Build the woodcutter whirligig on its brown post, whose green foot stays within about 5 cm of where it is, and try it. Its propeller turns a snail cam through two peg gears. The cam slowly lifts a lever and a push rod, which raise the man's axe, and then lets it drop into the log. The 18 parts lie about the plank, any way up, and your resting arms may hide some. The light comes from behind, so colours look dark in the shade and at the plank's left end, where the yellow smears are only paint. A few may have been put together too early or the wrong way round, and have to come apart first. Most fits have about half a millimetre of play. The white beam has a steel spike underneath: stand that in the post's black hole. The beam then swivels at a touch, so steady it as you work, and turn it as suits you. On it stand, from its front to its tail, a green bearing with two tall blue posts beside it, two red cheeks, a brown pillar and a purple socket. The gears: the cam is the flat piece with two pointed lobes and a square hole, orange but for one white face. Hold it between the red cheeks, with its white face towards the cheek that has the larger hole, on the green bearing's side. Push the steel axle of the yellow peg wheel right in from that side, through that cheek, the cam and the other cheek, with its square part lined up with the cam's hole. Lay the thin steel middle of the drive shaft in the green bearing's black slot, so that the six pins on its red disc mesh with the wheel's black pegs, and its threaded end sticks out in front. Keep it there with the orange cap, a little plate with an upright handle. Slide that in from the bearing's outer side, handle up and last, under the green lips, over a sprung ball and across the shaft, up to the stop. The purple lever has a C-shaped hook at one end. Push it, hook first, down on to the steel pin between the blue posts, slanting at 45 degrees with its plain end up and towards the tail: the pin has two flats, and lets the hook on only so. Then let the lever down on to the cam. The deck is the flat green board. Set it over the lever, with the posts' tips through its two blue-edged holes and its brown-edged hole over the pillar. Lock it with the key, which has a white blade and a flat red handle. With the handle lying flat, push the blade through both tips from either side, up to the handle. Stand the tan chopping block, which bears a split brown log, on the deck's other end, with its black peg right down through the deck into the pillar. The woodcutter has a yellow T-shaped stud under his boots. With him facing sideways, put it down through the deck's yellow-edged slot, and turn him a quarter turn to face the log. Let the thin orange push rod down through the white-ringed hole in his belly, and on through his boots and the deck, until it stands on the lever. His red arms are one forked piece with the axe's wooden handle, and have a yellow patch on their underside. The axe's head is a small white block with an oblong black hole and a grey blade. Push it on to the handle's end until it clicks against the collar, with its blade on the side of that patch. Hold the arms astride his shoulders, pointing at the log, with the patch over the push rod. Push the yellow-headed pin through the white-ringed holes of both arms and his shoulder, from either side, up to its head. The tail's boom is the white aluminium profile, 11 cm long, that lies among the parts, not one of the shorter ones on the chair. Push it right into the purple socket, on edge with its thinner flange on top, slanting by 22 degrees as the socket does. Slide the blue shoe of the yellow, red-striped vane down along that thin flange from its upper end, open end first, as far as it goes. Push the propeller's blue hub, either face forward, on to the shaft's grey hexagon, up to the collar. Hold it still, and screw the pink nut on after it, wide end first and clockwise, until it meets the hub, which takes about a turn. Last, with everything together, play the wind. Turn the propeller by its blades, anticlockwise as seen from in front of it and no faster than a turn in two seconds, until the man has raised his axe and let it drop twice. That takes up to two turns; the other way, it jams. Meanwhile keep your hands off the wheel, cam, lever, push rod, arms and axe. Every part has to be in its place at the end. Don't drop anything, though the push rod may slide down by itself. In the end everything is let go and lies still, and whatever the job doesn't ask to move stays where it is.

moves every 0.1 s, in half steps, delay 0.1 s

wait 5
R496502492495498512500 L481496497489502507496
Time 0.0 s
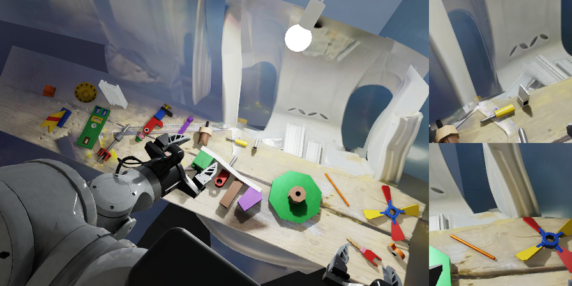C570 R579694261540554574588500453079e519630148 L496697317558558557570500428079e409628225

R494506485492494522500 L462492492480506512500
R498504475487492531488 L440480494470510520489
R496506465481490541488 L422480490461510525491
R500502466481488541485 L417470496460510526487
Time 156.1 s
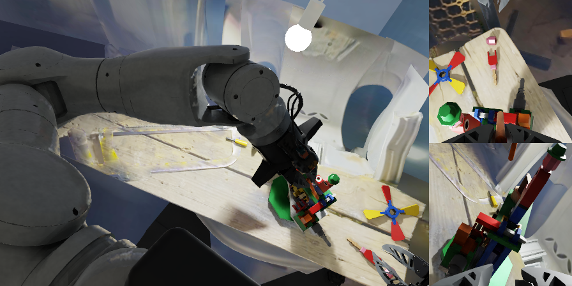C570 R583688264446544572559459569020e595604165 L546667294550579465426519436006e436628320

R512494489 L516474581527538533495
R512494489 L553496527523542532495
R513494487 L577516489520540532495
R513494485 L571536465514532527495e646450503
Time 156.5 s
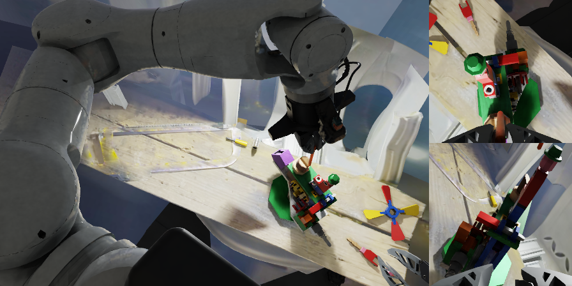C570 R585687262446544572559458569020e596601165 L551665305521593471408508462006e458616330

R513494485 L555542475510522519495e609452492
R510496488 L524538494508510512495
R509498489 L506528500503502505495
R505500494 L499514504
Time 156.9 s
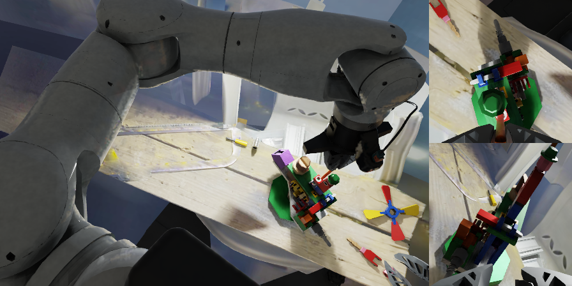C570 R587685259446544572559458569020e597598165 L560672300506596474403500475006e478610329

R503502497 L499506502e502488504
Le502486504
L499500504
hold
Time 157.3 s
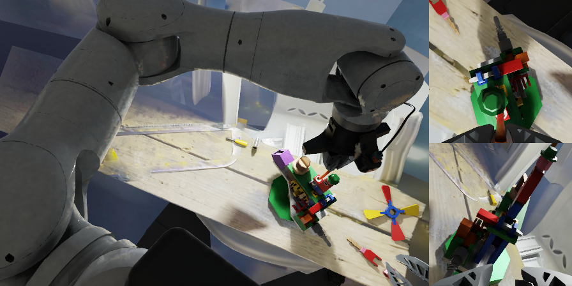C570 R587685259446544572559458569020e597597165 L560673300506597475403499475006e478609330

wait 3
L499502502498500499495
L497504503
L496504502
L498504499e498472509
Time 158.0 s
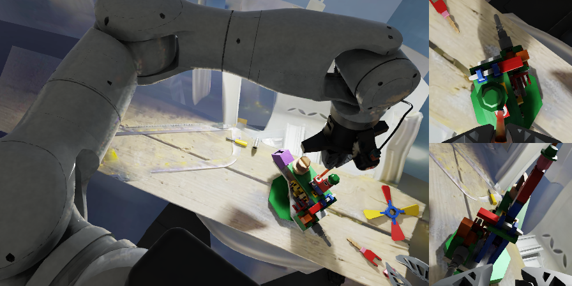C570 R587685259446544572559458569020e597597165 L559673301506596474403500475006e477608330

L500508497e501466508
L498512506
L497514503
L499514502
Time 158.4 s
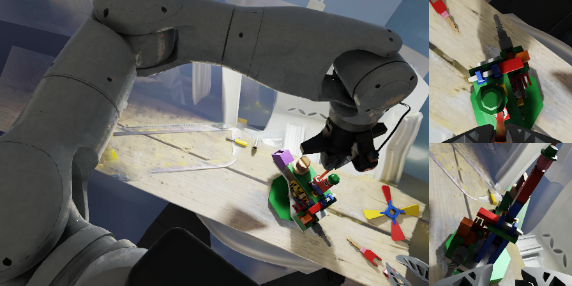C570 R587685259446544572559458569020e597597165 L559675301507596474403500475006e477605331

L498514499e500484503
L498516499e502480504
L497514503
L500512500
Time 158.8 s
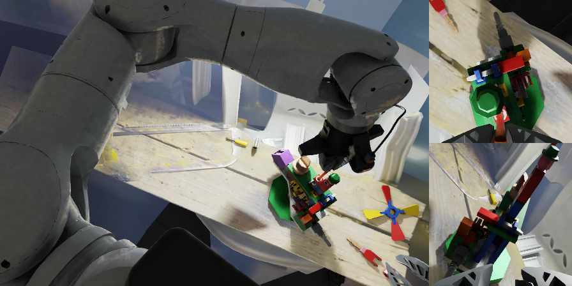C570 R587685259446544572559458569020e597597165 L559678301507596474403500475006e478603331

L501512498
L500516497
L500516497e502492501
L500514497e504488501
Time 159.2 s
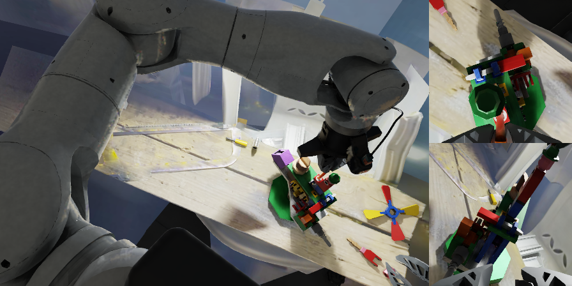C570 R587685259446544572559458569020e597597165 L559680301507596474403500474006e478604331

L499512502
L500514500
L500514497
L500516497
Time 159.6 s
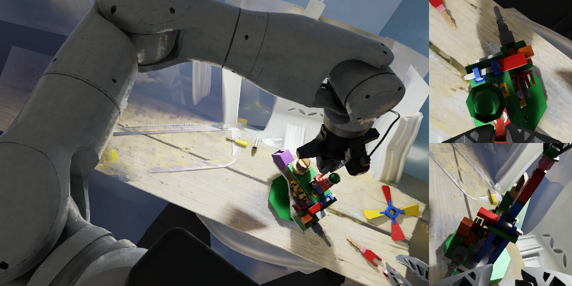C570 R587685259446544572559458569020e597597165 L559682301507596474403500475006e479603331

L498514499
L498514499
L500514497
L500516497
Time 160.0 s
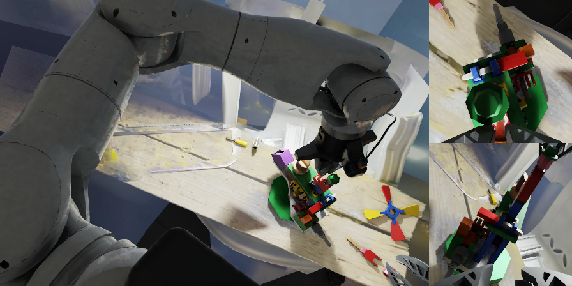C570 R587685259446544572559458569020e597597165 L559685301507596474403500474006e479604330

L500510497
L498504499
hold
hold
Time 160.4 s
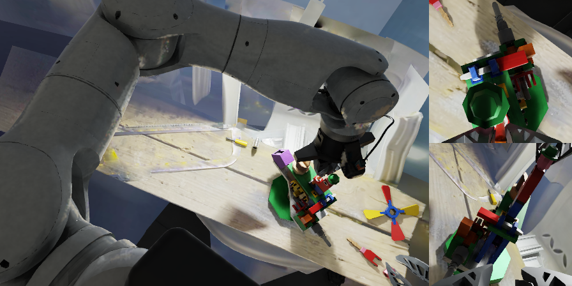C570 R587685259446544572559458569020e597597165 L559686301506596474403500474006e479605330

hold
L501502498498500499516
L501502498498500499516
L500500500500500500512
hold
